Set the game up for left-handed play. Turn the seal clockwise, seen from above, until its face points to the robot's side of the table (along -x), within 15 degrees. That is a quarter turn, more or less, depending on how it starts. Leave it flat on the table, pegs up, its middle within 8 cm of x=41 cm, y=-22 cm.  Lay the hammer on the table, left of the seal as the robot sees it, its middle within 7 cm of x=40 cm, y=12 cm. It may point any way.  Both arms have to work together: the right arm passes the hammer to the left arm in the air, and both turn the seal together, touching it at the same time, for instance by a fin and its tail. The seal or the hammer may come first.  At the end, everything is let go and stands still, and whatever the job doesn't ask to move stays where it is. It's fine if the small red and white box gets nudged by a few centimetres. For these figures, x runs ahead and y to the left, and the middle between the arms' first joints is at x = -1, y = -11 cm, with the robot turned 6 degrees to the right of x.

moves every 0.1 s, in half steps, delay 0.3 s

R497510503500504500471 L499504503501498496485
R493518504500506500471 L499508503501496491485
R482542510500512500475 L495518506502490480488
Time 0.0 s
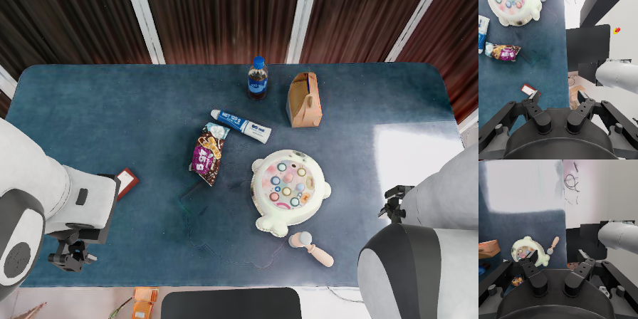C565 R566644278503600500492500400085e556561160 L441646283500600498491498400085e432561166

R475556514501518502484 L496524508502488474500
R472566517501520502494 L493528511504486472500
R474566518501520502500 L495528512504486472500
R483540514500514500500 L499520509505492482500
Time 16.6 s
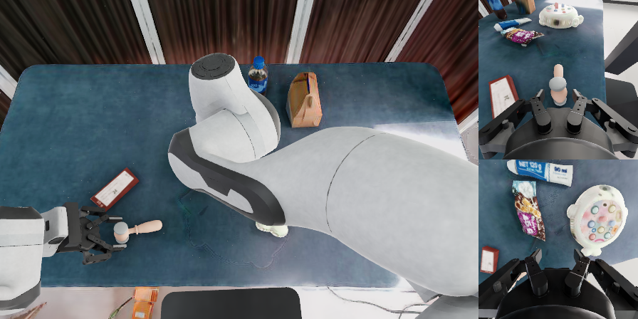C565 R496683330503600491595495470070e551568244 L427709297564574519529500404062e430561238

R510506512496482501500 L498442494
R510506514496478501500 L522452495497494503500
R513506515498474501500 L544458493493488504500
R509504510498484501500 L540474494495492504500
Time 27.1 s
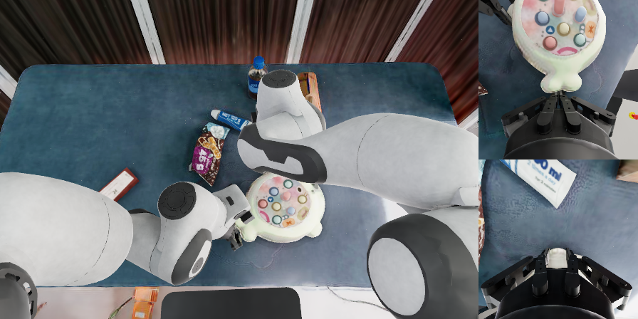C565 R527716343503598483600499509034e562586262 L499715300527596505543493410001e437567250

R519500473501536502490 L492498528503534501499
R516500472498536501490 L494498527504534501499
R516500472498534501490 L500498527505536503499
R516500472499534503490 L503498529504536501499
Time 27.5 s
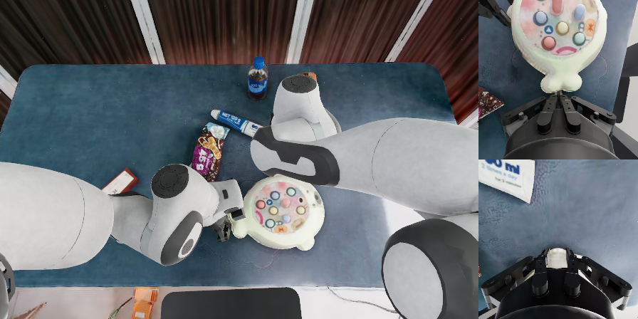C565 R533716339498599483598499482034e565582259 L494715305526597500518496402001e432569252

R516500470501536502490 L506498527502536499499
R513500467501536502490 L506498527502536499499
R511500467500536500490 L510498526502536499499
R513500467500536500490 L515498527500536500499
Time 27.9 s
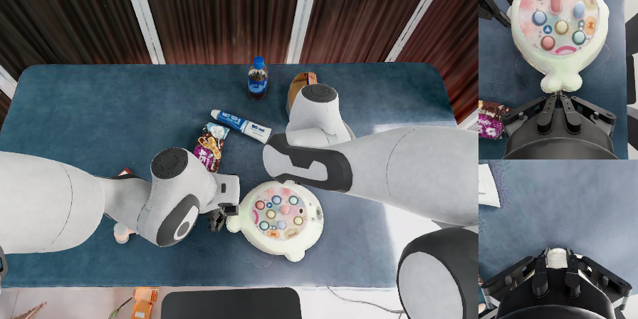C565 R539716333493598484590499457034e566578255 L492715311524597497491499400001e428571255

R513500467501534502490 L521498527500536500499
R510500465501534502490 L523498526499536498499
R510500464501536502490 L527498525499534498499e487530527
R507500462501536502490 L528498523497534499499
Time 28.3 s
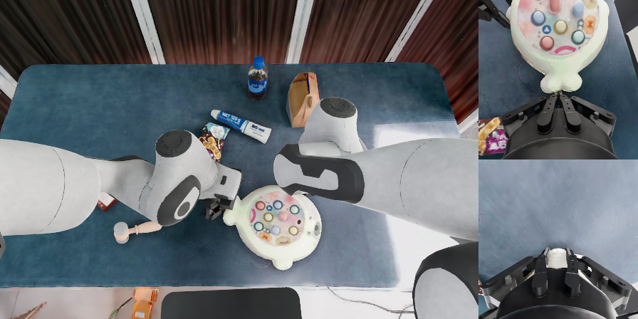C565 R543716327489599486575499434034e567574251 L493716317522597492464500407001e425575259

R506498465501534502490 L532498523498536501499
R506498465501534502490 L534498521498536501499
R504498467500534500490 L538498522498536501499
R503498468502536499490 L542498521497536499499
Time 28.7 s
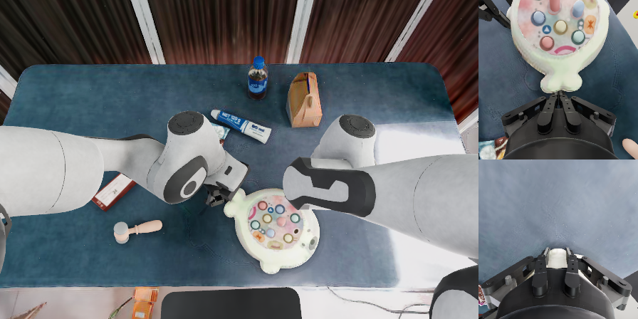C565 R547716319486598490554499416034e567569246 L496716323519597486441501419001e423581265

R501498470503536501490 L544498520497536499499
R501498470503536501490 L546498519497536499499
R499498471501534502490 L548498514498536501499
R496498472501534502490 L548500512498536501499
